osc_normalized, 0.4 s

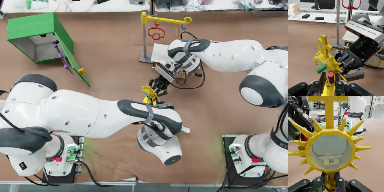R 278 14 109, -67 66 -36, 70 71 0, 17. L 226 -6 191, 83 17 -53, 19 -98 -2, 18. Camera -38 26 1051, 32 2 -95, 0 -100 -2

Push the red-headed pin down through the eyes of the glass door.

[-0.007, 0.001, 0.005, 0.003, 0.004, 0.003, 1.00, -0.026, -0.008, 0.019, 0.000, 0.000, 0.000, 0.41]
